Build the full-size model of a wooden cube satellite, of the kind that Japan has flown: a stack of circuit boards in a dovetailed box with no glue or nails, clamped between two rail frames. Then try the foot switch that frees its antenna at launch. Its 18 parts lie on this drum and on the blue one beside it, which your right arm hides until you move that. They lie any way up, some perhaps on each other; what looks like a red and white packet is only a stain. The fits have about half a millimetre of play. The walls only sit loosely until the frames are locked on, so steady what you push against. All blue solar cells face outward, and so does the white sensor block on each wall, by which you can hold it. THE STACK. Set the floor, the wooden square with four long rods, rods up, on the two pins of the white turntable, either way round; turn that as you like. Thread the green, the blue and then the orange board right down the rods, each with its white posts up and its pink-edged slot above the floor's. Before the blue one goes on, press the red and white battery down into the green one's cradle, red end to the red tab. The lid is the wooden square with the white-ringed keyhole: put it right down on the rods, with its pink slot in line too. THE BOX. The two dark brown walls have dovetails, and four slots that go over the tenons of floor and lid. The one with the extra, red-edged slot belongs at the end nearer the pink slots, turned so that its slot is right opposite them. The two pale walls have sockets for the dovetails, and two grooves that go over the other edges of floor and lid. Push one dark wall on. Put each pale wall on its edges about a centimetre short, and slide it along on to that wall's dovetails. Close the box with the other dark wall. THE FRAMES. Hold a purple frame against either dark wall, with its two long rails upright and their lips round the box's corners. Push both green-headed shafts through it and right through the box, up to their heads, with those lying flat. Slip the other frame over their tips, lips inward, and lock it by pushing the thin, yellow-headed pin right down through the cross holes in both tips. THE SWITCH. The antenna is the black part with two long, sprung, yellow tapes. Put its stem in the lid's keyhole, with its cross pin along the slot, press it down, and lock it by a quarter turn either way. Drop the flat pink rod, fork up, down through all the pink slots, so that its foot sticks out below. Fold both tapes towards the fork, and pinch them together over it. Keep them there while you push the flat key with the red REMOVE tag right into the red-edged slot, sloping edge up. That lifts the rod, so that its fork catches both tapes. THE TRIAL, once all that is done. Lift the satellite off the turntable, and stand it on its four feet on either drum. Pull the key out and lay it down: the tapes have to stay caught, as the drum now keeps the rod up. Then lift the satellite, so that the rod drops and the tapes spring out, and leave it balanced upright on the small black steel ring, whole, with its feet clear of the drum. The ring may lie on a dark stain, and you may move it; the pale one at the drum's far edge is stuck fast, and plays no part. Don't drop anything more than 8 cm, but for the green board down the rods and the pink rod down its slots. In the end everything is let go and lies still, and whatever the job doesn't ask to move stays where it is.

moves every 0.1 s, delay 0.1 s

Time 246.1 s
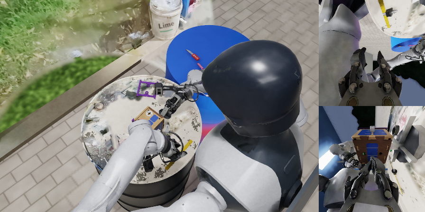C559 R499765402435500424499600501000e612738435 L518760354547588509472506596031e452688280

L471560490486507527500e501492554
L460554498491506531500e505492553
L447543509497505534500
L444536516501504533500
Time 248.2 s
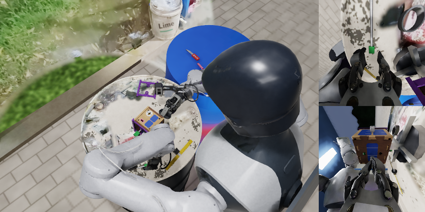C559 R499765402435500424499600501000e612738435 L486797357476597496477498597031e456690313

L500506499
L500507499
L499507499
L500505500
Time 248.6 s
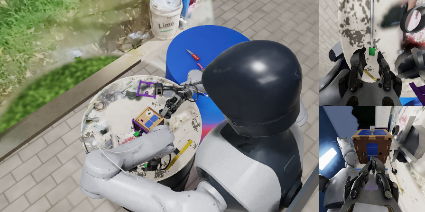C559 R499765402435500424499600501000e612738435 L486799357476597496477498597031e456691314

L500505500
L501504499
L500502499
hold
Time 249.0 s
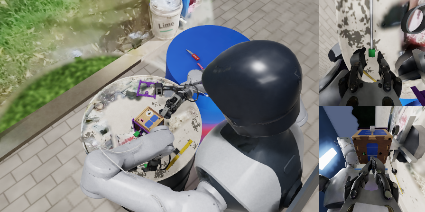C559 R499765402435500424499600501000e612738435 L486800357476597496477498597031e456692314

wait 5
L501501499
L501500499
L501500499500500500469
L501500499500500500469
L500500499500501500482
L500501499500501500484
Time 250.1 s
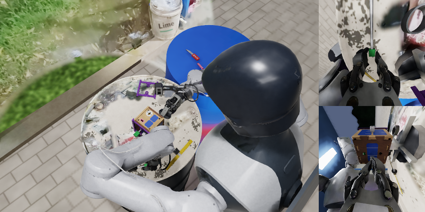C559 R499765402435500424499600501000e612738435 L486800357476597496477498597017e456692314

L500501499500500500484
L501500499500500500484
hold
hold
hold
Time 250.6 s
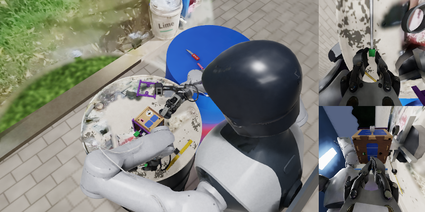C559 R499765402435500424499600501000e612738435 L486800357476597496478498597017e456690313

hold
L500491500
L500481500
L494464502500509500490
L490454502501519500490
L485459503502527500490
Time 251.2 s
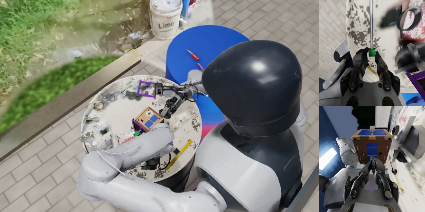C559 R499765402435500424499600501000e612738435 L485790355476597497487500599017e455686309

L482468502502532501490
L481476500502532501490
L483482500502532500490e502475466
L483489499501532499490e509462476
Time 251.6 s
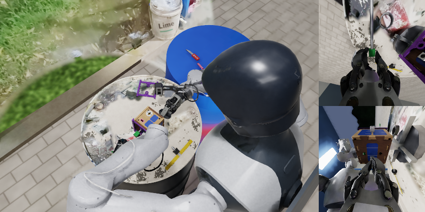C559 R499765402435500424499600501000e612738435 L479778356479597512538497593017e454677293

L478489497500537502490e514457479
L475491494499540502490e516458480
L473492491499544503490e518460481
L471494489498545504490e517466482
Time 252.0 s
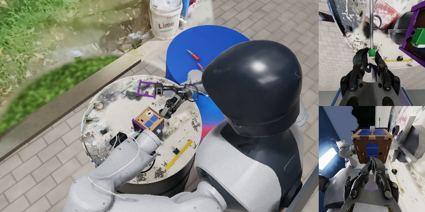C559 R499765402435500424499600501000e612738435 L475776357486597522570494572017e457667287

L469495488497544504490e513476483
L470497491498539504490
L473498495500533503490
L477499497500532501490
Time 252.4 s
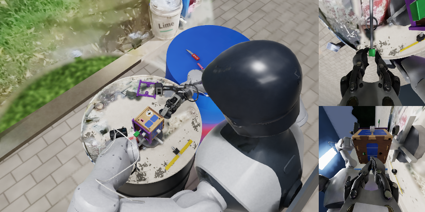C559 R499765402435500424499600501000e612738435 L466775354499597526598496517017e461658282

L477499498501532502490
L477499498501532502490e496508494
L478498498501532501490e494512495
L479498500501532501490
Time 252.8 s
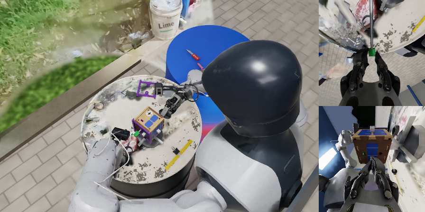C559 R499765402435500424499600501000e612738435 L459775352512596524594497466017e461659280

L480498502501532501490
L492499509501519501490
L503499515501505501490
L506499511
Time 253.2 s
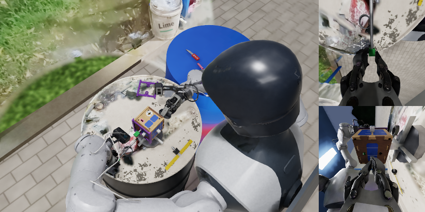C559 R499765402435500424499600501000e612738435 L455775354519596519576498436017e459662282

L502499504
hold
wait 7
L501500502
L503500504499501500490
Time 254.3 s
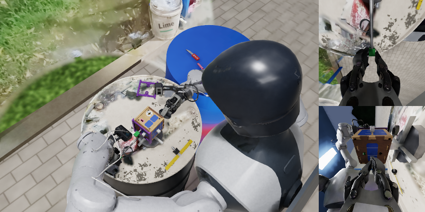C559 R499765402435500424499600501000e612738435 L456774355518596520576499435017e459662284

L504500504
L503501503
L503501504
L503501505
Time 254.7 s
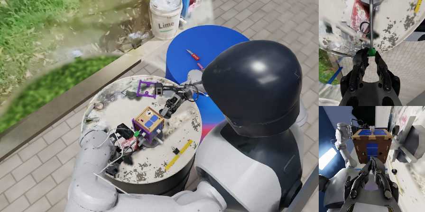C559 R499765402435500424499600501000e612738435 L457774356519596519576498435017e459662286

L504501505
L504501505
L504501504
L504501504
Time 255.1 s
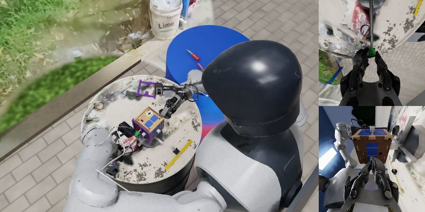C559 R499765402435500424499600501000e612738435 L458774358518597518576498435017e459661288

L505501505
L504501504
L502501502
hold
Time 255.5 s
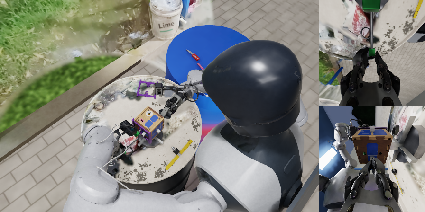C559 R499765402435500424499600501000e612738435 L460774360519597519576498435017e460661290

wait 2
L506500506
L512500513
L515500517
L515500517
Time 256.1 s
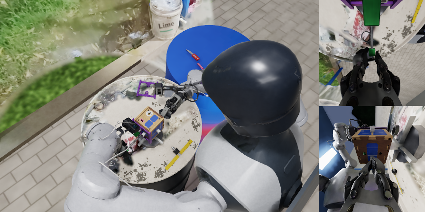C559 R499765402435500424499600501000e612738435 L464774365519596519576498435017e460661294

L514500516
L513500516
L514500517e500505512
L514500517e499506512
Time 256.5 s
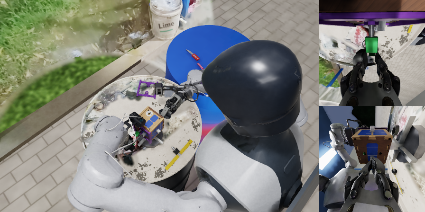C559 R499765402435500424499600501000e612738435 L469774371518597518576498435017e461661300

L509501511
L502500503
L499500500
hold
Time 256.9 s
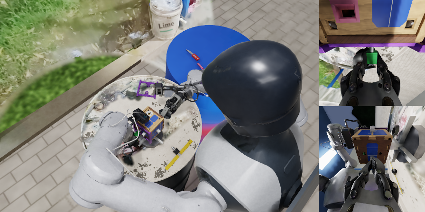C559 R499765402435500424499600501000e612738435 L472774374519596518575498434017e461662302

L501500502
L503500504
L504500505
L504500505
L504500506
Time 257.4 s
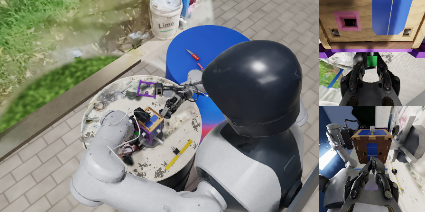C559 R499765402435500424499600501000e612738435 L473774375519596518576498435017e461662303

L504500506
L503501504
hold
hold
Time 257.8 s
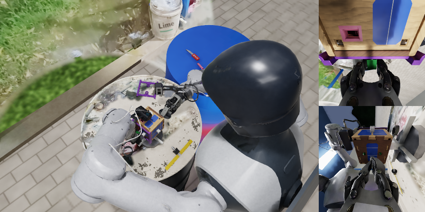C559 R499765402435500424499600501000e612738435 L474774377519597518576498434017e462662305

L500500500
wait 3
L500500500500500500514
L500500500500500500511
L500500500500500500508
hold
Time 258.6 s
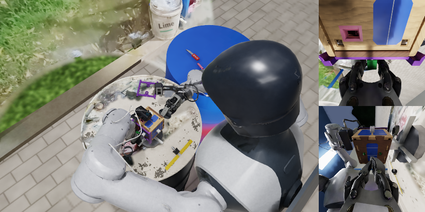C559 R499765402435500424499600501000e612738435 L474774377519597518576498435026e462661304

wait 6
L495492495
L491484491
L466474497505499505500
L445468504510499509500
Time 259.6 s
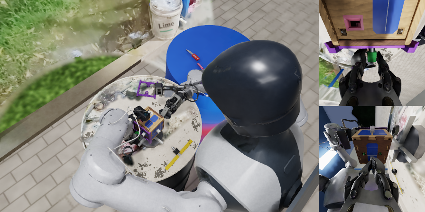C559 R499765402435500424499600501000e612738435 L469769375517596520575501434026e461660299

L434465509513499511500
L433466510513499512500e492508466
L432467507513498512500e492512468
L433468506513497511500
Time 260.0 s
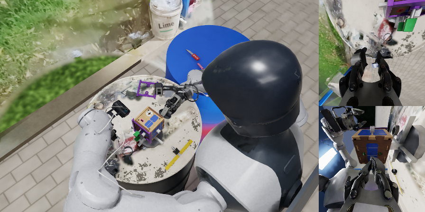C559 R499765402435500424499600501000e612738435 L445757378503593536574522436026e460660288

L433471499512496511500
L431473493511496511500
L430476486510494510505e495517475
L430478483510493510505e495520477
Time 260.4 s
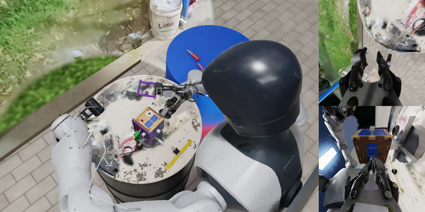C559 R499765402435500424499600501000e612738435 L414744377484584552570547446028e458666277

L445484493517488501506
L458489502523482492500
L492504513520483481506
L519515522517486475505
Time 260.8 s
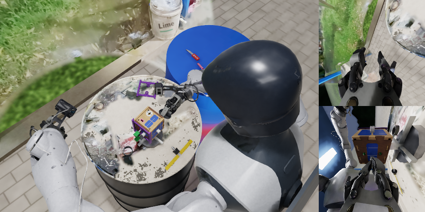C559 R499765402435500424499600501000e612738435 L398739377477570567581552473034e456672272

L535521523513488472500
L541526519510489469500
L543527515508490468500e495522498
L545529511506491468500e495524497
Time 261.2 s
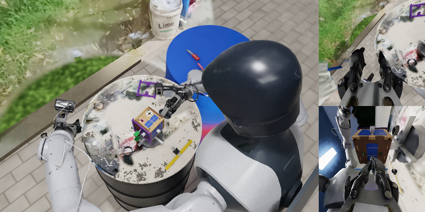C559 R499765402435500424499600501000e612738435 L414748387495562578600510499037e454680273

L547527506506492467500
L548526502504493466500
L547524498503494466505
L547522495503496466505
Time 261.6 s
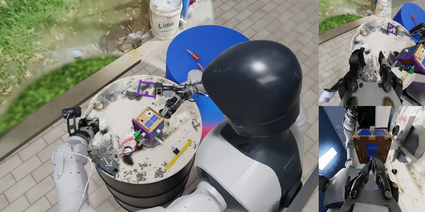C559 R499765402435500424499600501000e612738435 L431756390512554583594466509038e453687272

L545520490502497465500
L544520487502497465500
L539516483503497466500e502524489
L537515478504498466500e503526488
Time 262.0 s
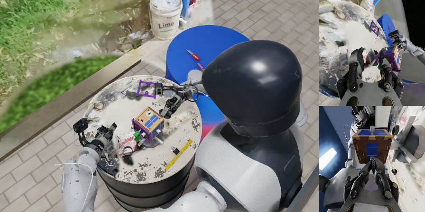C559 R499765402435500424499600501000e612738435 L452763386534535587559420509042e453695270

L532511474506498466500
L530511472506499466500
L527511474505499468500
L528511478505499470500
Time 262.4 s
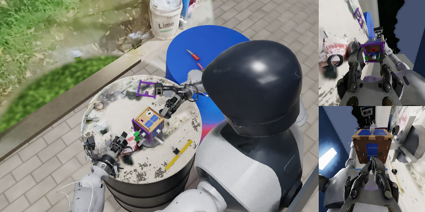C559 R499765402435500424499600501000e612738435 L464765376543506590513401500042e454704266

L522508491502500483500e505522494
L513507503499500496500e505515494
L504497505
L502499501
